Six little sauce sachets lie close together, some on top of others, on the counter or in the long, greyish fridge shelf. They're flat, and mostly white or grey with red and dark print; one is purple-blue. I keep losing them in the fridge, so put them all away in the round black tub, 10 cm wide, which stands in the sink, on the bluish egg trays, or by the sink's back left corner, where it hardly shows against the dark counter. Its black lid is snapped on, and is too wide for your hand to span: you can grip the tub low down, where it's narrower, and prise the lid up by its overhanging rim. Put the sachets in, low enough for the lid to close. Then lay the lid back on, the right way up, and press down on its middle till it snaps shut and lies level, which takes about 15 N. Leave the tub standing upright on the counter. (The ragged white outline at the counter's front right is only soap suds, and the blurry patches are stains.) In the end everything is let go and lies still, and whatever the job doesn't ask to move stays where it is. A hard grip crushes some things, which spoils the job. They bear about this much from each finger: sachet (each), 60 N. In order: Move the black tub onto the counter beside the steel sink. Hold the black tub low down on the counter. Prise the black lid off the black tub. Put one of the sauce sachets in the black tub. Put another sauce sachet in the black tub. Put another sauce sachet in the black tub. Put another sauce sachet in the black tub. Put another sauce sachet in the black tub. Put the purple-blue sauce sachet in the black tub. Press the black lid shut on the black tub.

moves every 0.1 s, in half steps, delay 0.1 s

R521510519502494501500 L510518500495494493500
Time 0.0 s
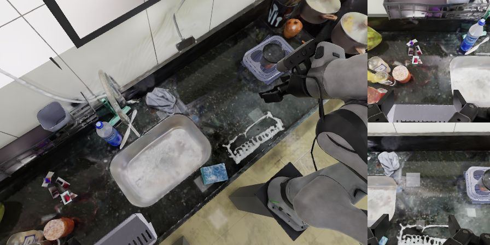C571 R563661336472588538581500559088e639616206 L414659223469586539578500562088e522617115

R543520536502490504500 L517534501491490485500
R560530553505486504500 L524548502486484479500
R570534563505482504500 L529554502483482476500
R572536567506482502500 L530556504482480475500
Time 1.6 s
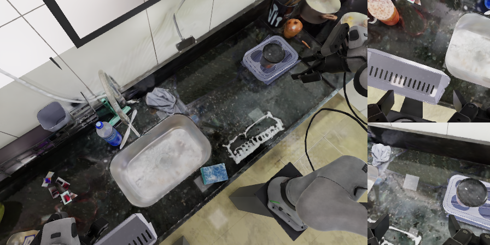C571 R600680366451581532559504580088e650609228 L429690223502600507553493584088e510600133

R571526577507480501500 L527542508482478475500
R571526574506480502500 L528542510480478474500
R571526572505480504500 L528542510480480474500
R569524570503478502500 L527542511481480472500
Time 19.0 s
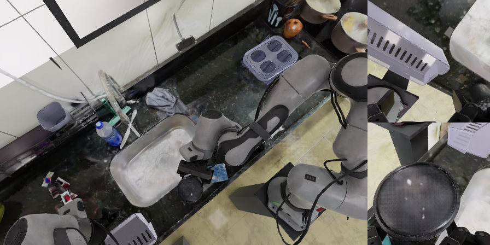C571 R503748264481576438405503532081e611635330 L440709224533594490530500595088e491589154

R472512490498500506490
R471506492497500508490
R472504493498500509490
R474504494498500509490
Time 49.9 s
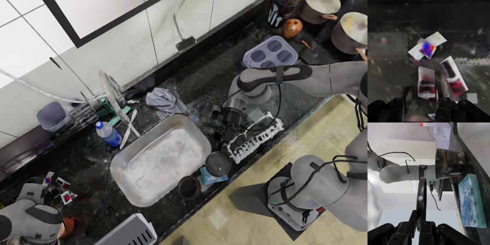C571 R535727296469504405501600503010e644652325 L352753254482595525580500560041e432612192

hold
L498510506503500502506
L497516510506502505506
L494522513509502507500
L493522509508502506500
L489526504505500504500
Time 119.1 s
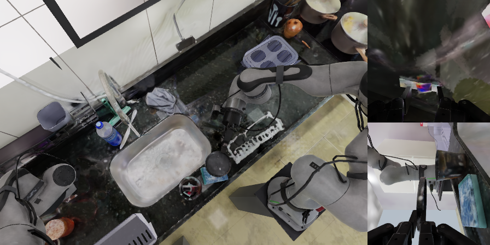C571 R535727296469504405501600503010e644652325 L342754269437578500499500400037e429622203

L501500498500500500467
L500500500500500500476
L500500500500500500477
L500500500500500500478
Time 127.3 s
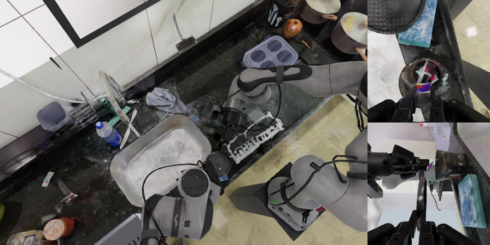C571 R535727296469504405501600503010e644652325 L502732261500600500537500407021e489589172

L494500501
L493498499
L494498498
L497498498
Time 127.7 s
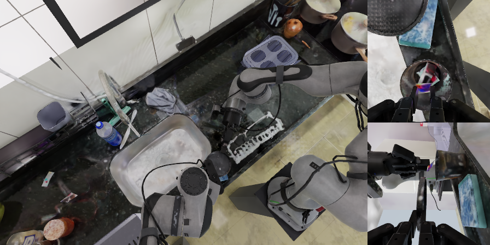C571 R535727296469504405501600503010e644652325 L502732262500600500536500407021e489589173

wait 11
L498522496
L498546496
L500568497
L503588500
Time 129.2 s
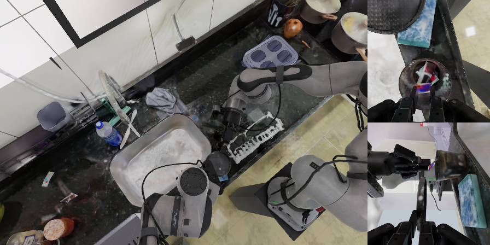C571 R535727296469504405501600503010e644652325 L501734261500600499536499407021e488590175

L508586503
L512578504
L513554506
L511534509
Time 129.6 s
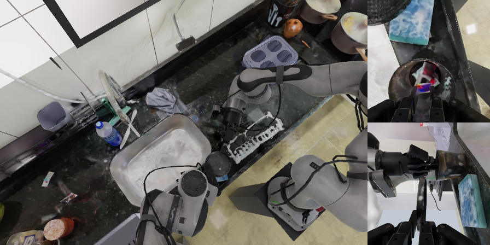C571 R535727296469504405501600503010e644652325 L500743260498600499535499406021e484591183

L508520512504496498514
L506512512504496498508
L506510512504498498508
L506512512
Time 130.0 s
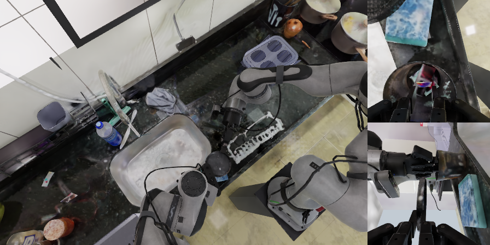C571 R535727296469504405501600503010e644652325 L501745260499600499536499407028e483592186

L505512509
L506510505
L506506502
L506502502
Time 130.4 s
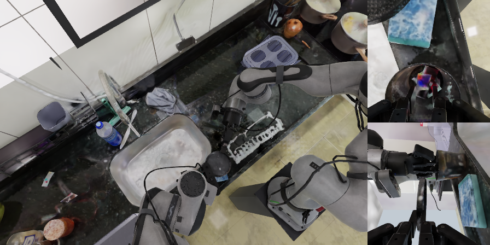C571 R535727296469504405501600503010e644652325 L501747261500600500536500407029e482592188

hold
hold
hold
L498452499
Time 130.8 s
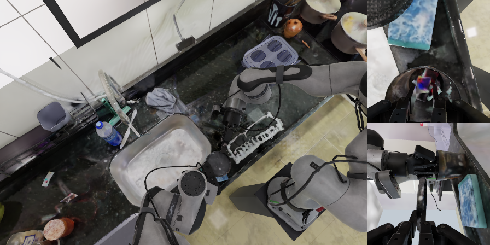C571 R535727296469504405501600503010e644652325 L502747261500600500536500407029e482593188

L497408498
L482380493
L464366487501502506500
L437402480499500507500
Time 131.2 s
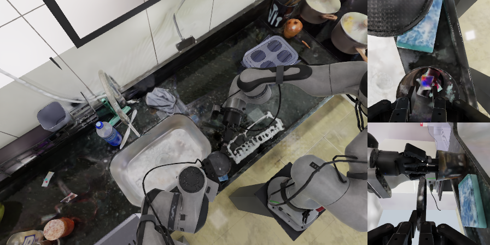C571 R535727296469504405501600503010e644652325 L502738263502600500539499408029e485591181

L416442474498498509500
L408476471496498505500
L399502466493496502500
L394512467493496502500
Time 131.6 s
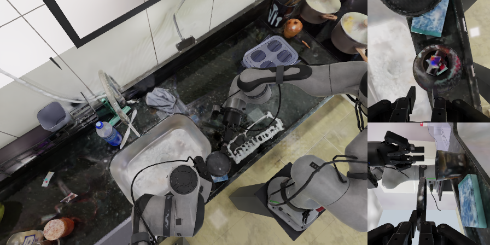C571 R535727296469504405501600503010e644652325 L492728263498600501541502409029e489589170

L392514468495496503500
L422510473495500503500
L425510476495500503506
L422512479495500503506
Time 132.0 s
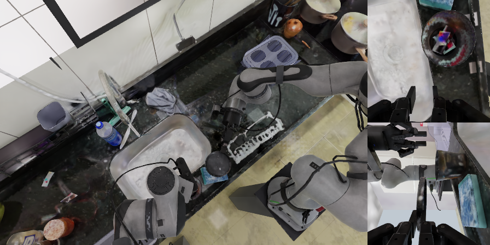C571 R535727296469504405501600503010e644652325 L478730261497600499545500411030e487589170

L409516479495500503500
L428516481
L425518481497500500500
L423518485497500500500
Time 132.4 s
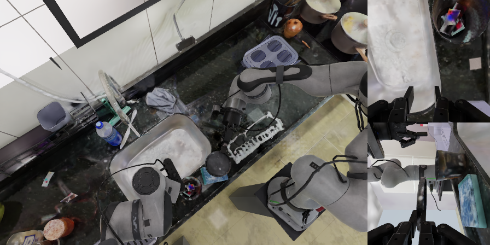C571 R535727296469504405501600503010e644652325 L467731259495600497548500412035e485589172

L410518485498500503500
L430516488
L428516491497500500500
L424516493497500500500
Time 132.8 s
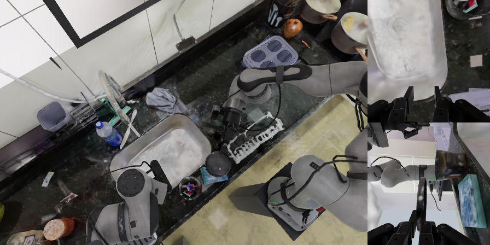C571 R535727296469504405501600503010e644652325 L455733258493600496551500414035e482589174

L410516495497498500500
L430514495
L427516495498500499505
L424516496497500500505
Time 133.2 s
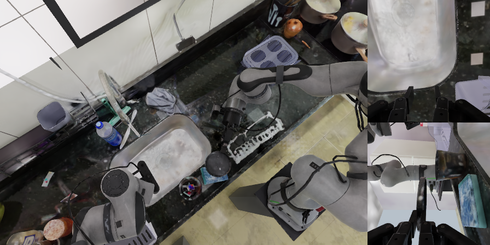C571 R535727296469504405501600503010e644652325 L444734256492600495554500416035e478590177

L411516496
L431514496
L428516497498500499500
L424518496497500500500
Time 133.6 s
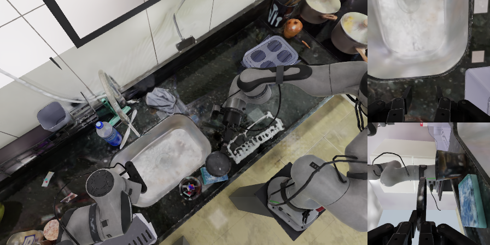C571 R535727296469504405501600503010e644652325 L433736256491599494556500417040e473590179

L411518496497498500500
L431516496
L428516497498498499500
L423518497497500500500
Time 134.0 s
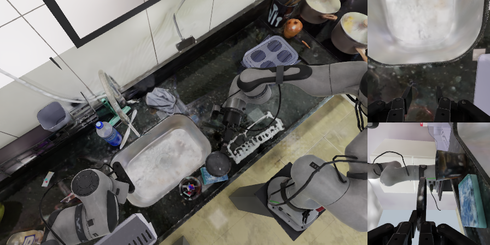C571 R535727296469504405501600503010e644652325 L421738255490599493558500419040e467592182

L411518496499498502500
L431514496
L428516497498498499504
L423516497497500500500
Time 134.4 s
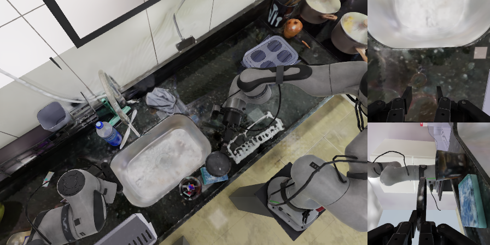C571 R535727296469504405501600503010e644652325 L410739254488599492561501421040e462594185

L411518496497500500500
L431514496
L428518494497502498500
L423518495
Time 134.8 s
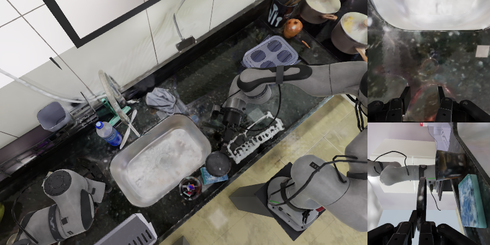C571 R535727296469504405501600503010e644652325 L399741253487599491563501423044e456596187

L411520493497502498500
L429516492
L428518491
L427518493497506498500
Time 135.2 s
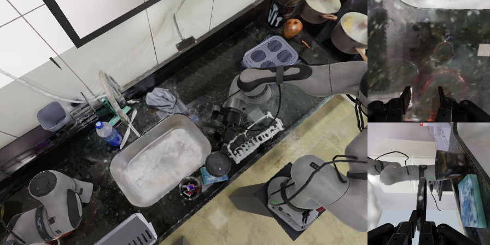C571 R535727296469504405501600503010e644652325 L388743253487599491565502424044e450599189

L424518493497506498500
L432516492497506498500
L445522492498506496500
L457526494497508495500
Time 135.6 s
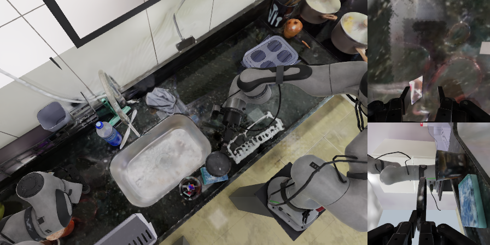C571 R535727296469504405501600503010e644652325 L377745252486599491565502424044e445602191

L467526494498508496500
L473524496498506496500
L477520497498506496500
L478518498500506497500
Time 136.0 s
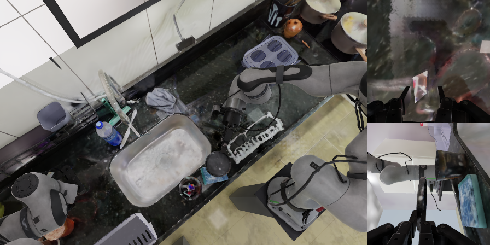C571 R535727296469504405501600503010e644652325 L373749251487599490565501424044e441605193

L480516497500506497500
L481514495500506497500
L480514497500506497500
L484510498500506497500
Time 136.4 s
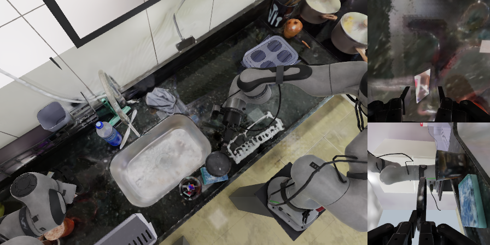C571 R535727296469504405501600503010e644652325 L371751251487599489565500424044e439607194

L488506498500506497500
L492504497501508498500
L495502496501508498500
L495500496501506498500
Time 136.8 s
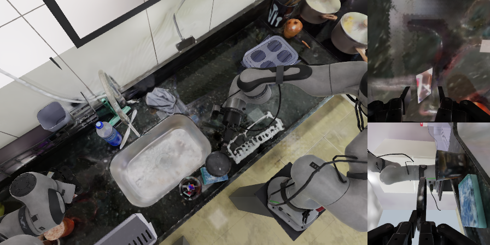C571 R535727296469504405501600503010e644652325 L369752251487599489565500424044e438608194

L495500496500506497500
L497500498
hold
hold
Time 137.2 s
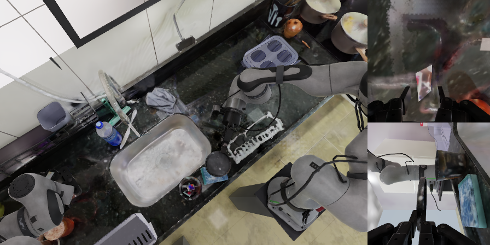C571 R535727296469504405501600503010e644652325 L368752250487599489563500422044e438608194

L505502504
L505502504
L503500502
hold
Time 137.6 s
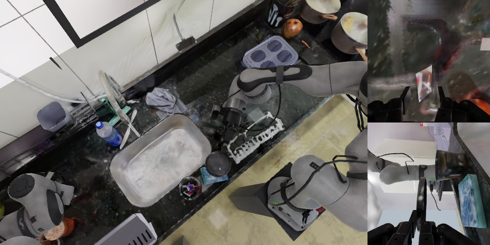C571 R535727296469504405501600503010e644652325 L369752250487599490562500422044e438608194

hold
hold
hold
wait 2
L501508498
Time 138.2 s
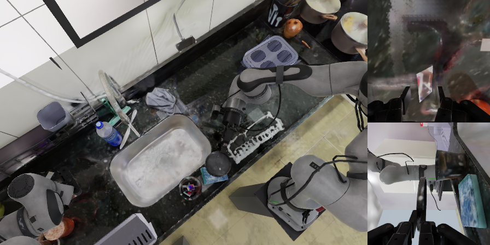C571 R535727296469504405501600503010e644652325 L369752251487599490563500422044e437608194

L500516497
L500520497500498500500
L497518498
L494516498
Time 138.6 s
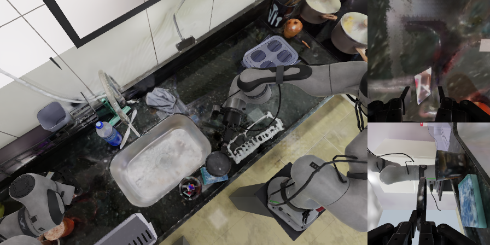C571 R535727296469504405501600503010e644652325 L369754250488599489563499422044e437609194

L492516501
L490518500
L489518501503496502500
L489514501
